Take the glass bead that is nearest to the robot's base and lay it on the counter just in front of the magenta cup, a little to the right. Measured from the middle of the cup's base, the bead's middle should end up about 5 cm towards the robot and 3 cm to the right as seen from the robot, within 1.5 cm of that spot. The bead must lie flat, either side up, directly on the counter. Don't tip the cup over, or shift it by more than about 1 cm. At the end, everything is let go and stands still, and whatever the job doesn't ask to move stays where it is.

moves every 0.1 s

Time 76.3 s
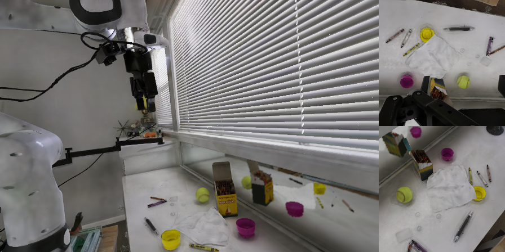C504 R468497389504598517446488583088e355450337

R500510503499502500500
R501521505499505501500
R502540512498510501500
R504555518497514500500
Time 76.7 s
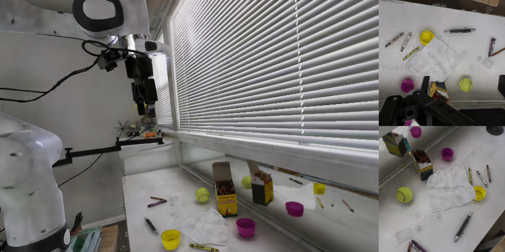C504 R468503391503599515450488586088e355449338

R505569525497517501500
R505578529497520501500
R507581532496522501489
R508582534496523501489
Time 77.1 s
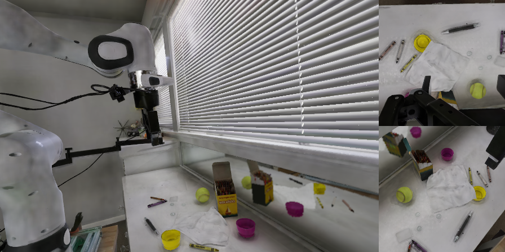C504 R469525400503599511465491593082e358446342

R508580537496523501480
R509579539496523502489
R510578542496522502478
R511578544496522502487
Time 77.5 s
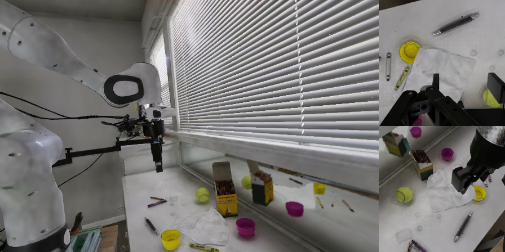C504 R470545409504600506483495598066e367440350

R511578546496522503477
R511579548497523504486
R510575547498521504489
R511571546498519504495
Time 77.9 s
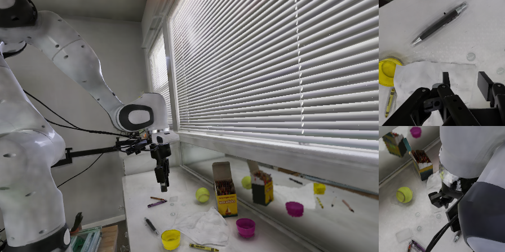C504 R471570422504600500506500600043e392433365

R511562538499513503500
R510554532500508503500
R509541523502505502500
R508531517502504502500
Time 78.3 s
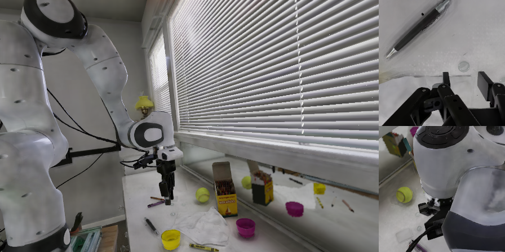C504 R472585429501600498513502599043e415434372

R507518512502503501500
R506508508
R506502506
R506499503
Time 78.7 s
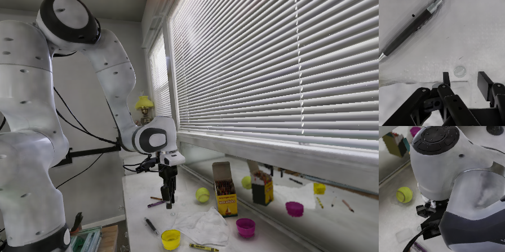C504 R473589431499600499514501599043e421436374

R506498502
R505499502
R504499501
R502500501
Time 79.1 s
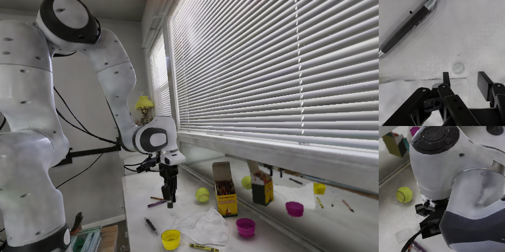C504 R474588431501600499515501599043e422436374

hold
hold
hold
hold
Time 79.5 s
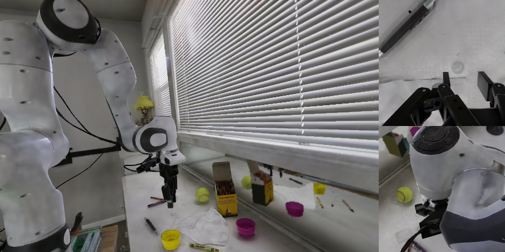C504 R474588431501600499516500599043e422436374

hold
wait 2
R500504500
R499509500
R498515499
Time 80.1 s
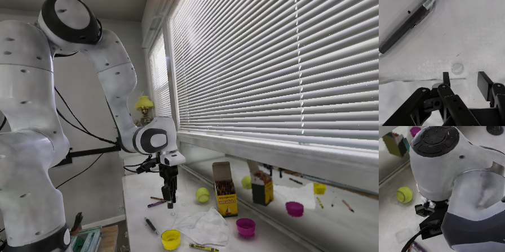C504 R474589432501600499515500599043e422436374

R498518499
R499516498
R500514498
R500512498
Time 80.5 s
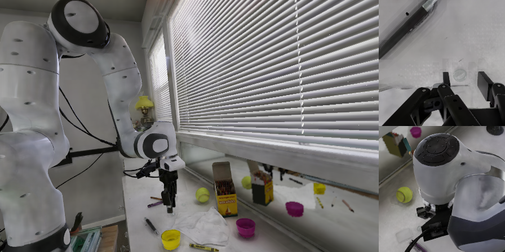C504 R473594431501600500515500599043e428438374

R500511499
R500508500
R500508500
R500508501
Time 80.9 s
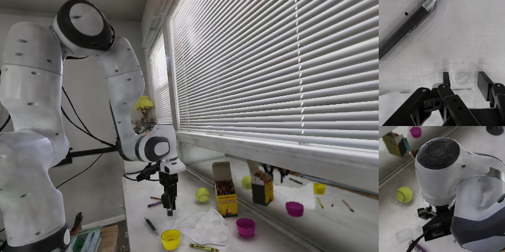C504 R473596431500600500515500599043e431440375

R501507500
R501506500
R501504500
R501503500
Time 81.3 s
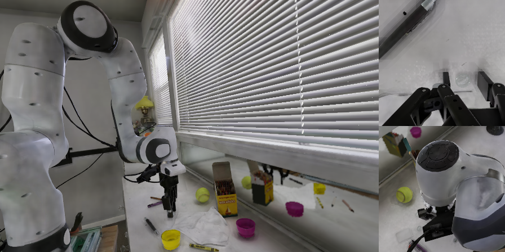C504 R473598431500600500516500599043e433440375

hold
hold
hold
hold
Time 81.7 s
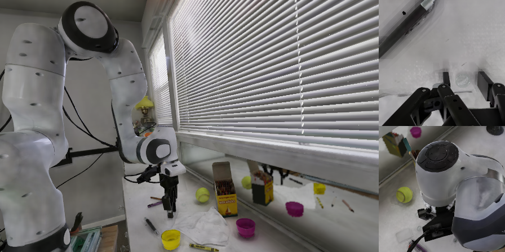C504 R473598431500600500516500599043e433441376

hold
hold
hold
hold
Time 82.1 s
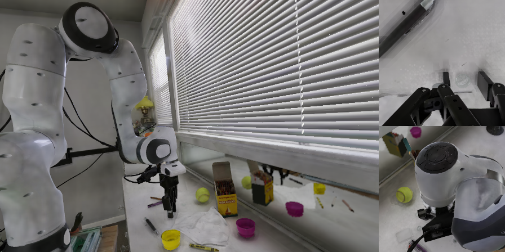C504 R473598431501600499515500599043e433441376

hold
hold
R500499500500500500460
R500499500500500500460
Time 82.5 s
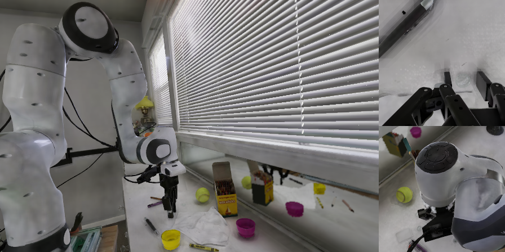C504 R473598431501600499515500599035e433441376

R500499500500500500462
R500499500500500500471
R499500500500500500480
R499500499500500500481
R499500499500500500481
R499500499500500500481
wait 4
R500493499500498499490
R500486498500497499490
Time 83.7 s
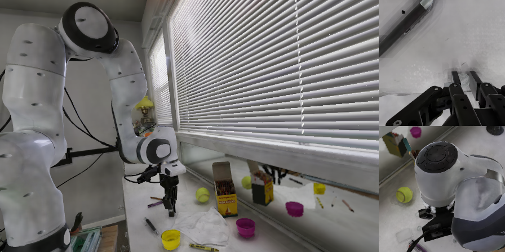C504 R473598431501600499515500599020e433441376

R504473493500493499490
R508461486500490498490
R518456469499486498490
R525455454498484497490
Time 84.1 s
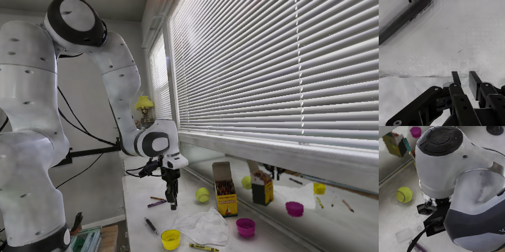C504 R476591431502600502509498600020e426438374

R533463441497482496490
R537471435497480496490
R540482432498480497490
R541489433499480498490
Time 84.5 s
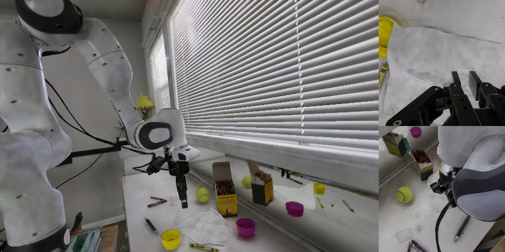C504 R490582413508600501490500599020e416434369

R543496436499480499490
R545500439500479499490
R550504445500481499490
R556508449501482499490
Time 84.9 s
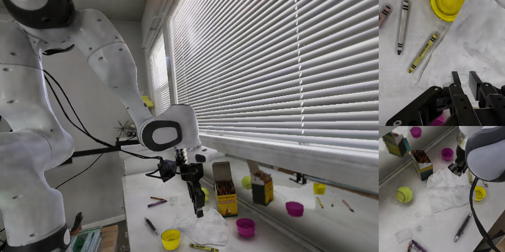C504 R502581394510600501473501596020e419434365

R558513458501487499490
R560517465501491500490
R555518477501494501490
R550519486501495501490
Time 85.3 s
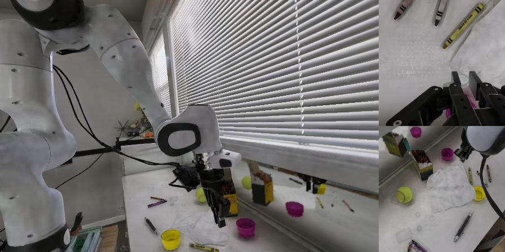C504 R517583383511599502467501594020e429437362

R540517494501496501490
R531514499500496501490
R520510500500497501490
R513507499500497501490
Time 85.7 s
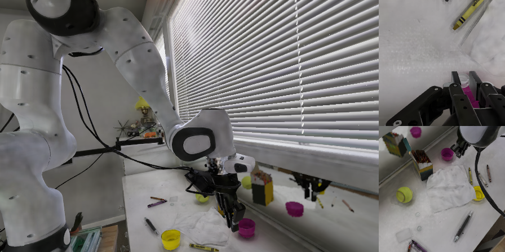C504 R525586383511599503466501594020e437441361

R508504498
R505503497
R504502497
R504502497
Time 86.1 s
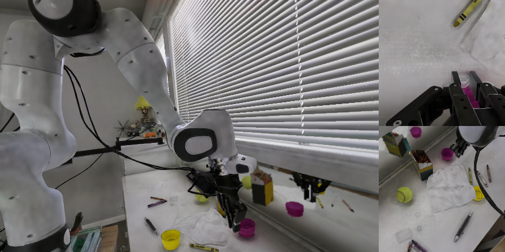C504 R526587383511599503466501594020e438441361

R504502497
R502502498
R501502499
hold
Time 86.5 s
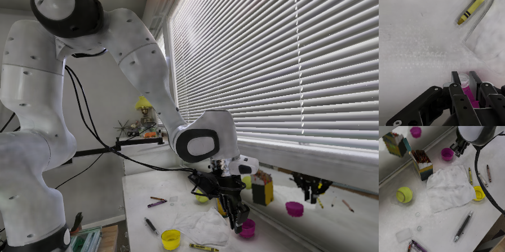C504 R527587383510599503464501593020e439442361

hold
hold
hold
hold
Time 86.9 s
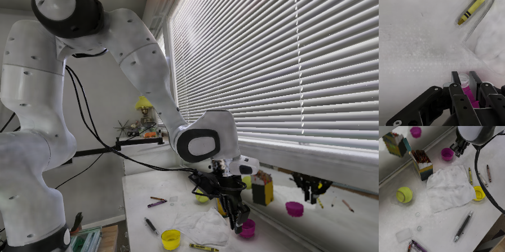C504 R527588383510599503464501593020e440442361

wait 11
R498504499
R497509499
R497516499
R496520499
R498519499
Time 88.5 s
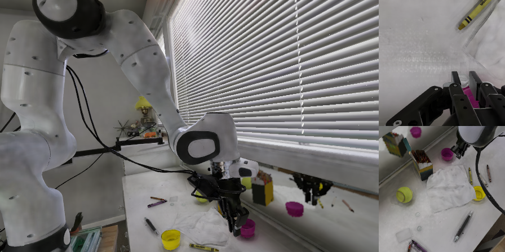C504 R525590382508600503463501593020e441443361

R501519500
R502517501
R503517502
R503514502
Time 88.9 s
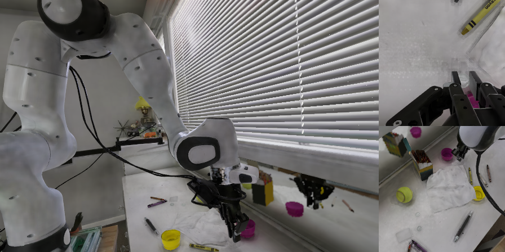C504 R524593382508600503462500593020e443444360

R503514503
R503513503501502498490
R504512504500502498490
R504511504500502498490
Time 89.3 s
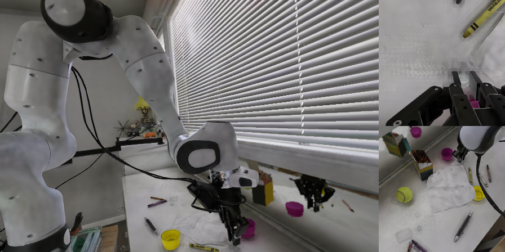C504 R524596381507600503462500592020e445445360

R505510504500502498490
R505508504501503497490
R506507504501503497490
R506506504501503497490
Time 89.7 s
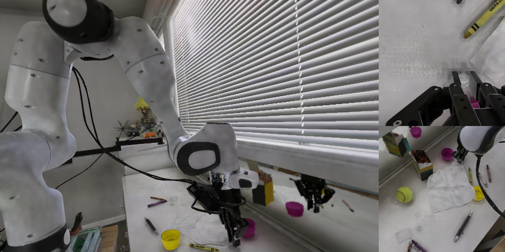C504 R524596381507600503462501592020e445445360

R505506504501503498490
R505506504501503498490
R504506503
R503504503
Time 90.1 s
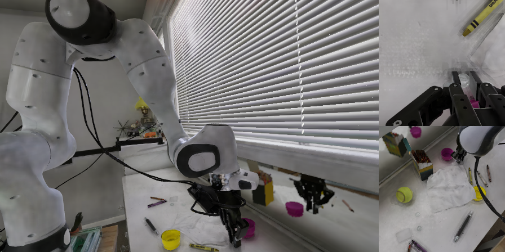C504 R525597382509600503464500593020e446446361

R502502501
hold
hold
hold
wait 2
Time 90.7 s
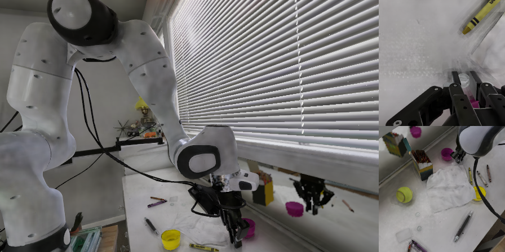C504 R525598382510599503464500593020e447446361

R499500500500499500515
R499500500500499500515
R499500500500499500515
R499499500500499500508
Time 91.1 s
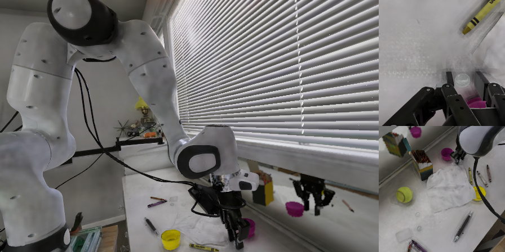C504 R525598382510599503464500593035e447446361

R498492500
R497486499
R493471496
R488457494
R478446488500499501527
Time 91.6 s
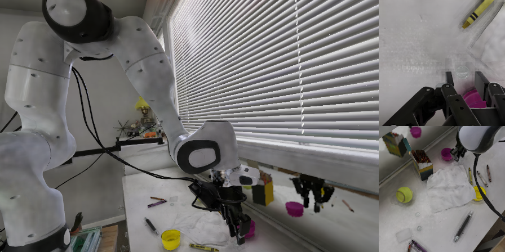C504 R526593382511599503465501594037e443444361

R468439484500499502527
R463444481500499502540
R461452481500499502540
R465465485500499501533
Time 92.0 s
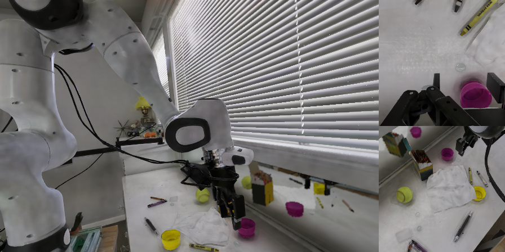C504 R522580378511599503465501594065e430437361

R470476489500498501524
R477486493500498502515
R482492495500498502507
R487495497
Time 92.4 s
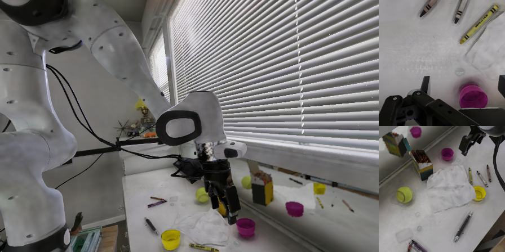C504 R517575376511599502465502594089e422435361

R489496497
R489496497
R490496498
R491496498
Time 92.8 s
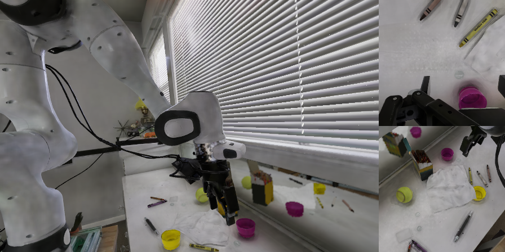C504 R516575376510599503464501593089e421435361

R494496499
R496497499
R498498500
hold
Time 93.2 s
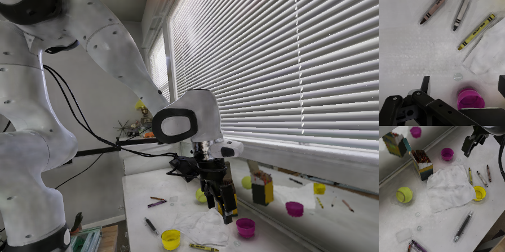C504 R514574375510600503463501593089e419434361

hold
R501501500
R502501500
R502501500
R502501500
R502501500
R502501500
R502501500
R502501500
R502501500
R502501500
R502501501
R502501501
R502501501
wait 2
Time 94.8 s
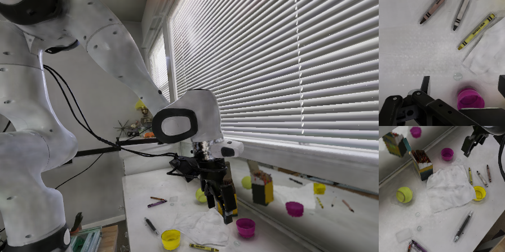C504 R515574375509600503463501593089e419434361

hold
hold
hold
hold
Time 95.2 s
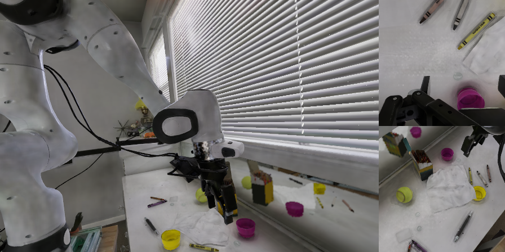C504 R515574376509600503463501593089e420434361

hold
hold
hold
hold
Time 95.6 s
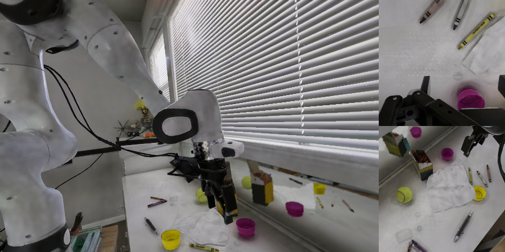C504 R515574376509600503463501593089e420434361

done
